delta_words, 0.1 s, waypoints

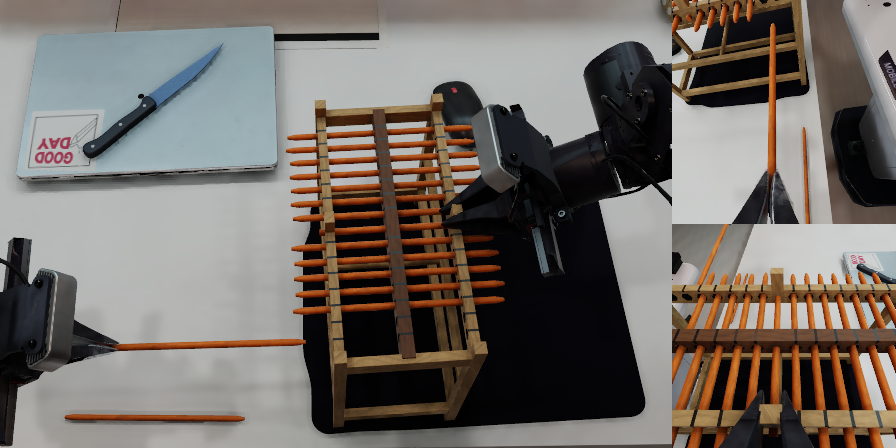R 116 629 367, -86 51 -7, -7 1 100, 12. L -204 650 244, 79 60 13, 4 17 -98, 5. Camera 830, 0 87 49, 100 -1 0

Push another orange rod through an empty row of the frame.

R right 0 cw 1 close 12 L right 20 up 8 away 5 ccw 1 tipright 2 close 5
